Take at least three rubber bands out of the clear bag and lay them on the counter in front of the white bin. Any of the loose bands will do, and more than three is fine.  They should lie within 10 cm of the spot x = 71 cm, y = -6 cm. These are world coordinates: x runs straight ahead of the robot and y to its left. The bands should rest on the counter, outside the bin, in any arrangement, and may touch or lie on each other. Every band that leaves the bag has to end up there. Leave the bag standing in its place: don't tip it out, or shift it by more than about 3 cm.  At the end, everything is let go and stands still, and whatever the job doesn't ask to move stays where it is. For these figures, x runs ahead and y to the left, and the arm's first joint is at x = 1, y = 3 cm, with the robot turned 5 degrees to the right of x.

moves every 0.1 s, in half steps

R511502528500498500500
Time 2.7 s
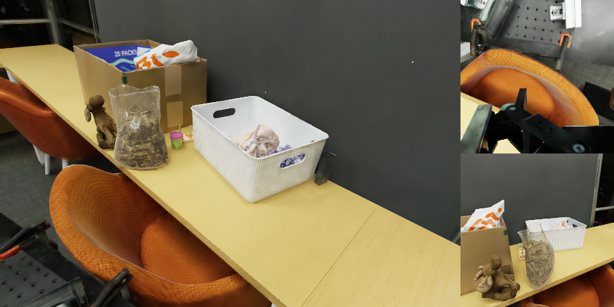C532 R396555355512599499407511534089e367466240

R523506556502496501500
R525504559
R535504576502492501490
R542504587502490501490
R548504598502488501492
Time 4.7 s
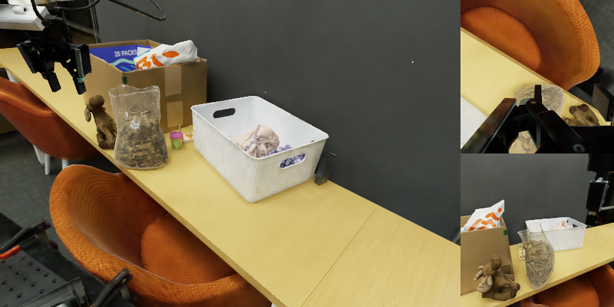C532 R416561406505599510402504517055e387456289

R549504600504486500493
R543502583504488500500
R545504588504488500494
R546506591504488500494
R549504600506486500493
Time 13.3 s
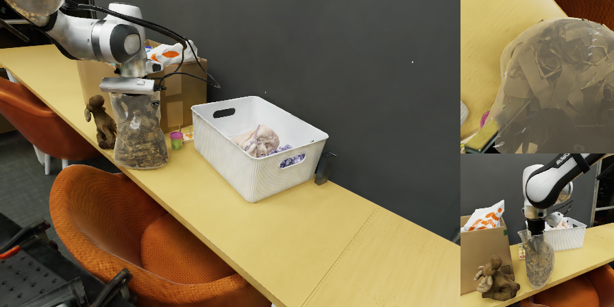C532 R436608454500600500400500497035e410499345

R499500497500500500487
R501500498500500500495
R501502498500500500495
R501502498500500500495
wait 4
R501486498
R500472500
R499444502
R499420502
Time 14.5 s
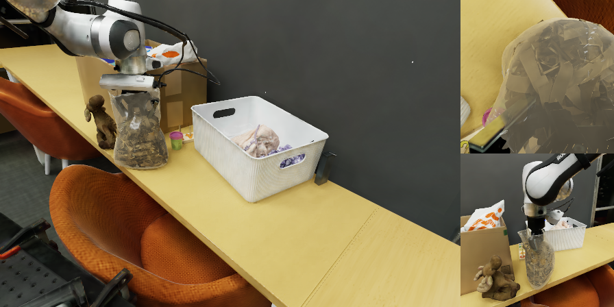C532 R436605454500600500400500497031e409497344

R499394504
R500378506
R500368511
R499366513
R499376515
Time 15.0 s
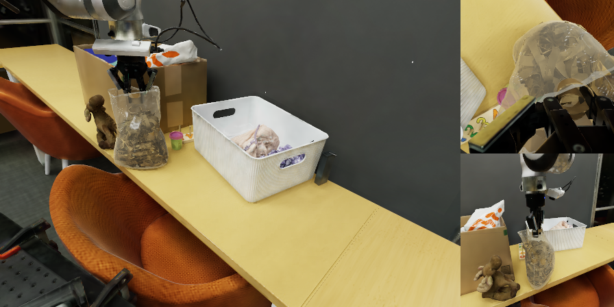C532 R436582454501600499400501497031e408490340

R496386516
R496408516
R495426518
R495458518
R494480517
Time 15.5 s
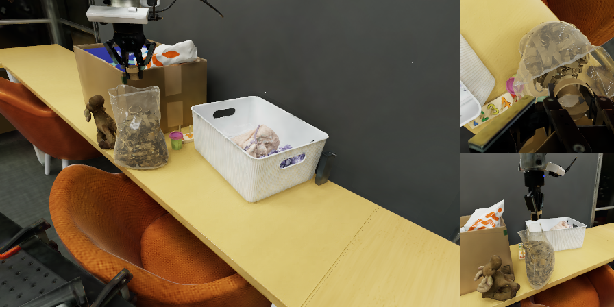C532 R437566454502600499400502498031e407487338

R492496514
R492502514
R492502514
R492502514
R492502514
R494504515
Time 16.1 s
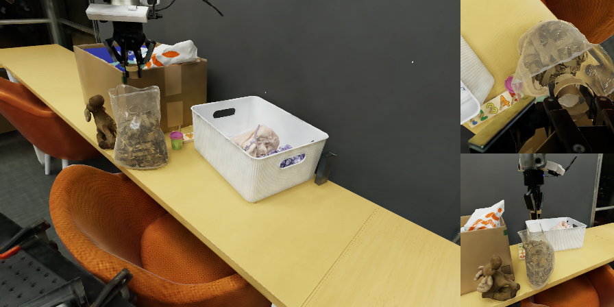C532 R436565455501600499400501498031e407488339

R496504511
R500502506
hold
hold
R503498497
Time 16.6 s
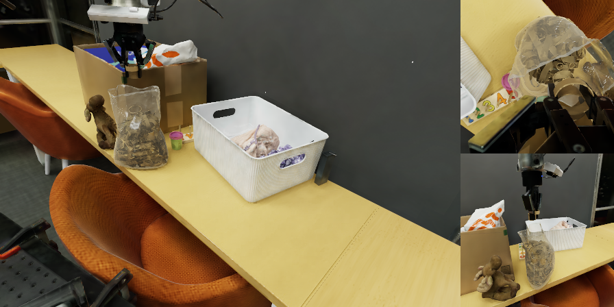C532 R435566456500600500400500497031e407489340

R503498497
hold
hold
hold
hold
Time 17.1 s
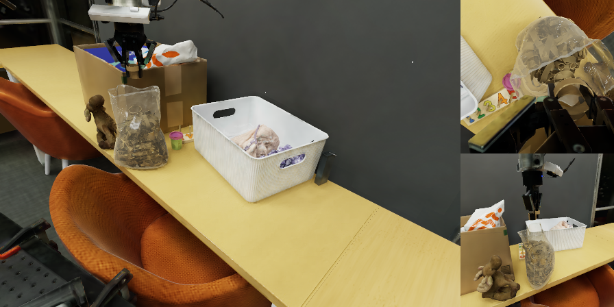C532 R436566456500600500400500497031e407489340

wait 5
R518502481
R536506467500496500490
R556510449500494500490
R569514437502490501490
R571514433504490501490
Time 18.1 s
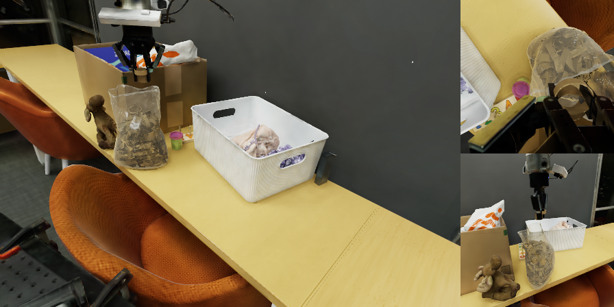C532 R444567450500600498400500494031e409487337

R570520430504490501490
R565526431504490500490
R561532431504490500490
R542528447504492500490
R539534449504492500490
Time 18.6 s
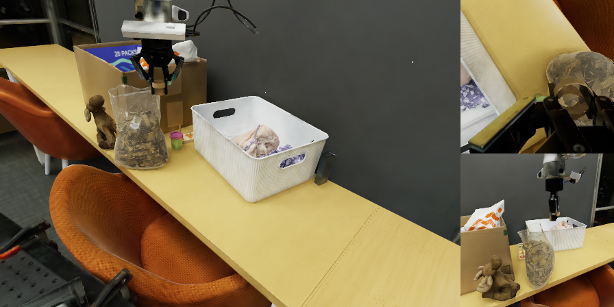C532 R458572439499600498401499489031e413482331

R540540451504490500490
R546550447504488500490
R538542457504492500490
R535550460504492500490
R531556463505490498490
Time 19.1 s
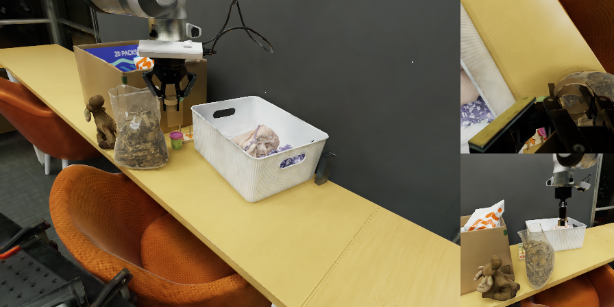C532 R467580431499600498401499484031e416481329

R534566462505488498490
R527556470505490498490
R525564473504492500490
R522574481504490500490
R524588483505490498490
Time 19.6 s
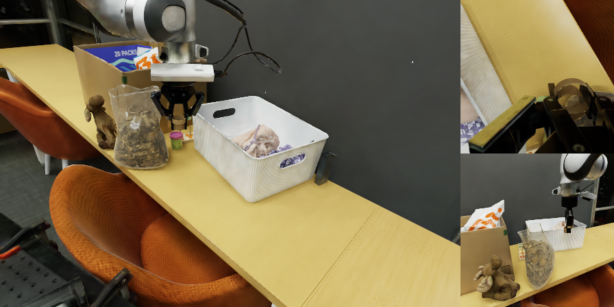C532 R473591425499600498402499479031e419482328

R519576490505490498490
R516582493505490498490
R515586495505490498490
R515594495505488498490
R511578498503490497490
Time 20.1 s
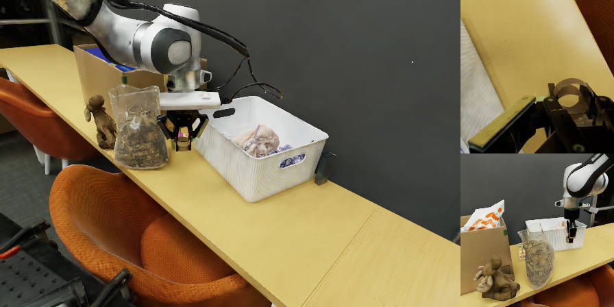C532 R475606422498600498403498475031e423487330

R510582502503490497490
R509586505504488495490
R509590505504488495490
R508578507504490495490
R508572507504490495490
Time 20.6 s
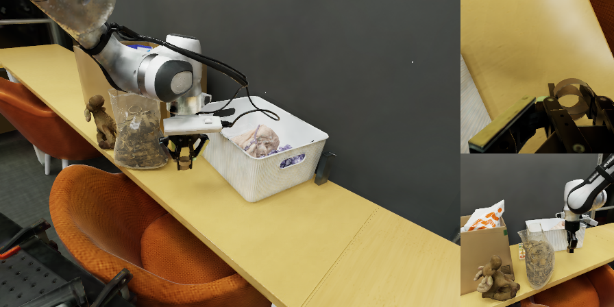C532 R476620420498600498405498470031e426493333

R506560511506490496490
R508552514506490496490
R508544514505490498490
R508538514503490497490
R507530516504492495490
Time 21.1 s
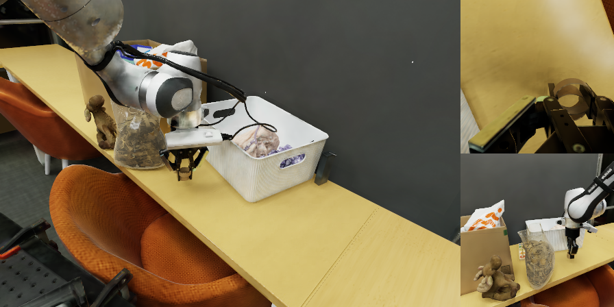C532 R476628420498600497406497467031e427497335

R508526518506494496490
R506526517506494496490
R506526517505494498490
R506528517505492498490
R508526518506494496490
